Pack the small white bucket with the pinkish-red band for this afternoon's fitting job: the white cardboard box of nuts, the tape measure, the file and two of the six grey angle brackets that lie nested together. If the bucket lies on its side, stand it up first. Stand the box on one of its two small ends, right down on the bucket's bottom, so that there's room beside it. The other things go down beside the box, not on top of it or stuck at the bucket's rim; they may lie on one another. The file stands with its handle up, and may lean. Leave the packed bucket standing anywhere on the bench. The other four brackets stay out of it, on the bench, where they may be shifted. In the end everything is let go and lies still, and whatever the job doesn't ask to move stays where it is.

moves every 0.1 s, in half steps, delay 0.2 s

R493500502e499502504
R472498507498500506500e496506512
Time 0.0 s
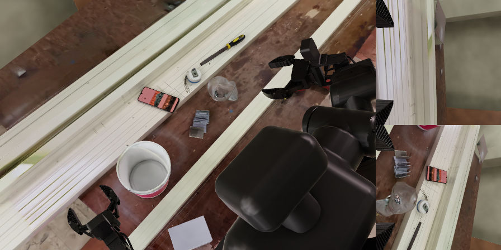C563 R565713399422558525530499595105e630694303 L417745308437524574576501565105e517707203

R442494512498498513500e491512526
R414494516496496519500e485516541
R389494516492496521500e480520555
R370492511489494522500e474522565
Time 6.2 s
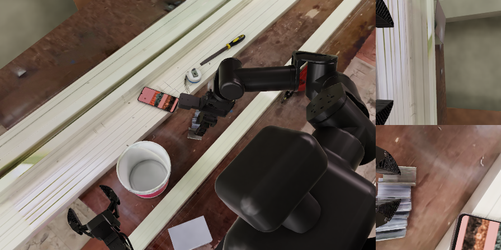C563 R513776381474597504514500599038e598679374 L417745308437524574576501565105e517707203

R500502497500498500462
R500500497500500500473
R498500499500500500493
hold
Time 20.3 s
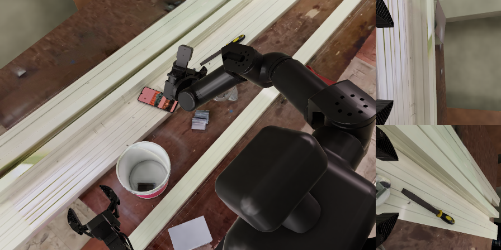C563 R510752444531556577593500463082e552667375 L417745308437524574576501565105e517707203

hold
L512502494500508500500
L525504489497518500500
L535506476494524501500e470474436
L541504475496528502500e466470431
L552508473496534502500
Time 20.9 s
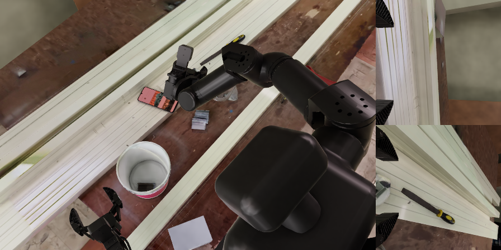C563 R510752444531556577593500462082e552667375 L421745306443525579581501558105e516706198

L558514471496538499500
L553514465493536500500
L550512465493536502500
L554510467494536501500
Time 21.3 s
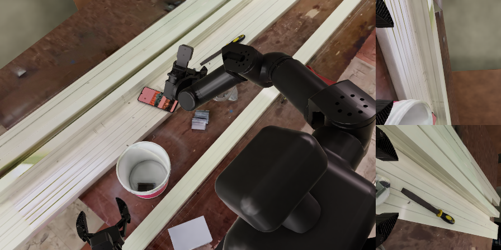C563 R510752444531556577593500462082e552667375 L432746302465526590594503535105e509699186

L550514465494536501500
L552512466494536501500
L550512465494536501500
L552510469494538501500
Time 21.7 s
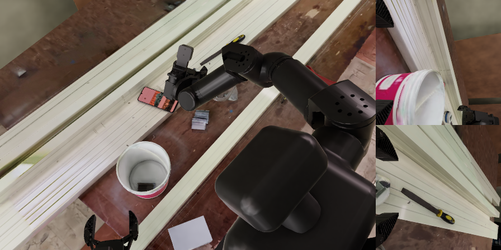C563 R510752444531556577593500462082e552667375 L443747296491529595600505508105e504694179

L554512470494536501500
L553508475496536502500
L555508476494538501500
L555508479493538502500
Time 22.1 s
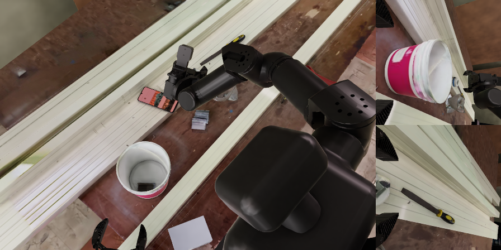C563 R510752444531556577593500462082e552667375 L455749289517532593598505481105e497690176

L556508481496536502500
L557508483496536502500
L556510484496538502500
L556506484496538502500
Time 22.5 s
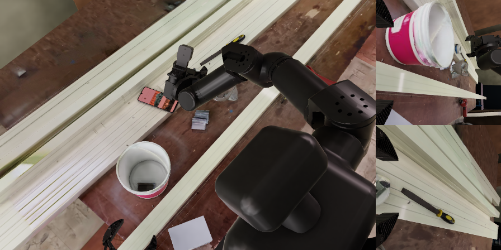C563 R510752444531556577593500462082e552667375 L468750285541536584589505455105e491688177

L556508484494538501500
L558508485494538501500
L557506487496536502500
L556506484496536502500
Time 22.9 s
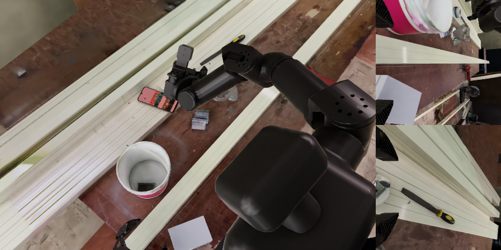C563 R510752444531556577593500462082e552667375 L480752281562539568573503431105e486689180

L551504485497534500500
L533502492499522502500
L525504496499518502500
L528502493500518500500
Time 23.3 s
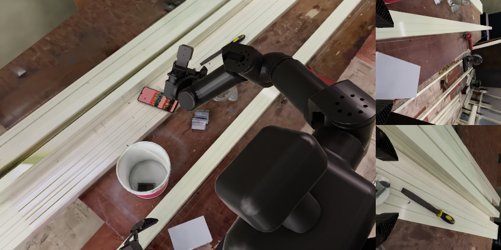C563 R510752444531556577593500462082e552667375 L491753278576541550554502416105e483690183

L525502496500516500500
L521504495497512500500
L510500500500506500500
L510498500500506500500
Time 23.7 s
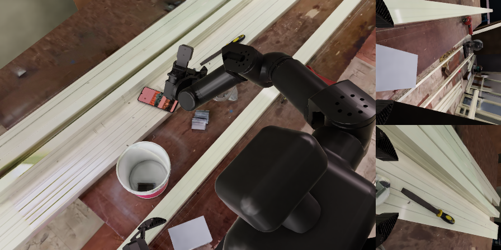C563 R510752444531556577593500462082e552667375 L496754276581542540544501410105e482692185

L514500498500508500500
L516502499500510500500
L516500499500510500500
L511500498499508502500
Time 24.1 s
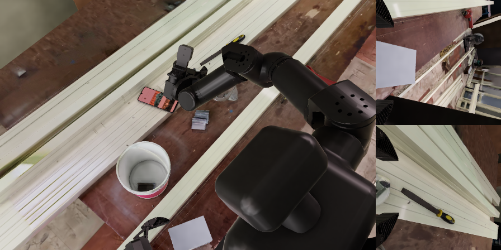C563 R510752444531556577593500462082e552667375 L498754275583542536539500408105e482692186

L507500500
hold
hold
hold
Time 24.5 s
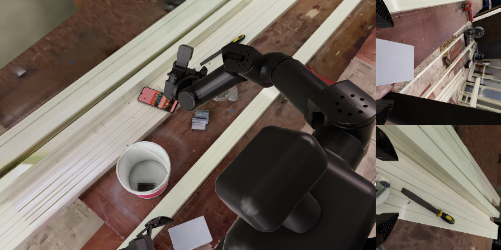C563 R510752444531556577593500462082e552667375 L500754275585543532535500406105e481693188

L502510501
L502522504
L502532504
L500534503
L500536500
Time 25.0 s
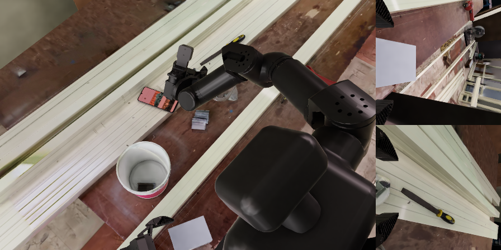C563 R510752444531556577593500462082e552667375 L501757276585543532535500406105e482694189

L500536500
L500530500e490508520
L499520502e487502515
L497516498
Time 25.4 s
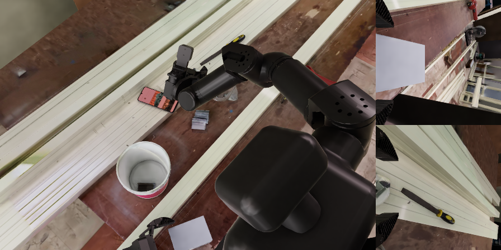C563 R510752444531556577593500462082e552667375 L501764276585543532535500406105e483697193

L498516499
L500516500
L499516502
L499516502
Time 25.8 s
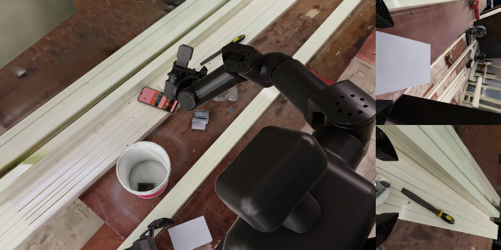C563 R510752444531556577593500462082e552667375 L501767276585543531535500406105e482698196

L500514500
L501508498500500500461
L498504499500500500461
L500502500501500498466
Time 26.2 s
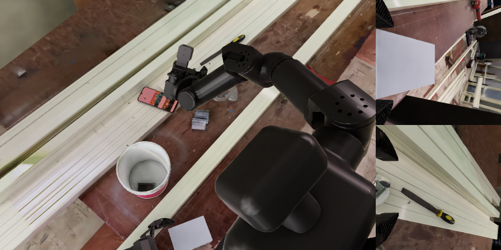C563 R510752444531556577593500462082e552667375 L501770276585543532535500406103e482699198

L500500500500500500481
L502502501498500499486
L503502500500500500488
L501502498500500500488
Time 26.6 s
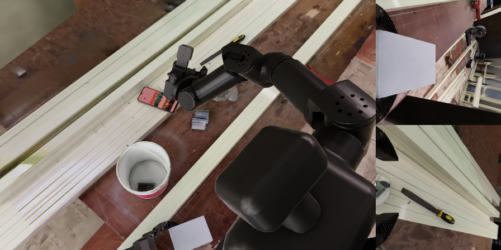C563 R510752444531556577593500462082e552667375 L500770276585543531535500406079e482699198

L501502498500500500488
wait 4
L502476501
L500450503
L492416514
L486400522
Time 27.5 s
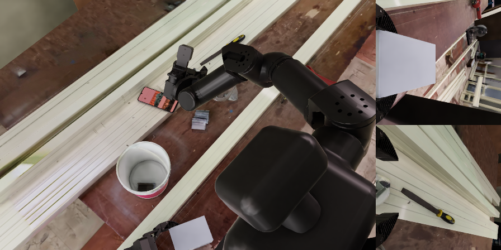C563 R510752444531556577593500462082e552667375 L501768276585543531534499406079e481698196

L482392534
L480392537
L478390541
L474390543
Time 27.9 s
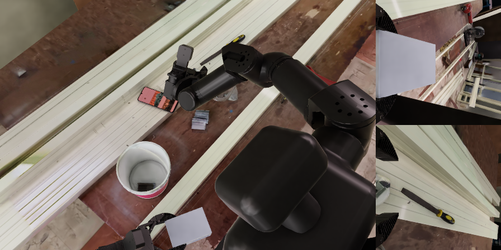C563 R510752444531556577593500462082e552667375 L498749280585543531535499406079e477692190

L476392542e455470504
L475394541e453470510
L481412533
L485426527
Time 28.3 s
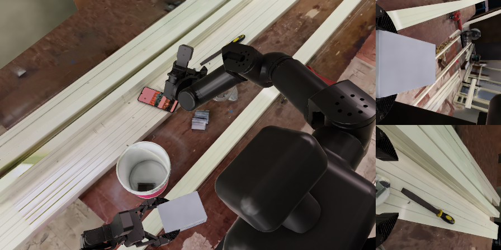C563 R510752444531556577593500462082e552667375 L493729288585542531535499406079e470687189

L491456516
L495480506
L500492500
L500492500
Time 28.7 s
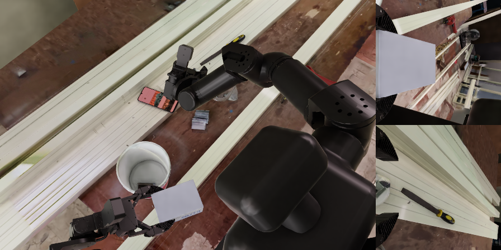C563 R510752444531556577593500462082e552667375 L491718293585543531535500406079e466684192

L500492500
L500494500
L500496500
hold
hold
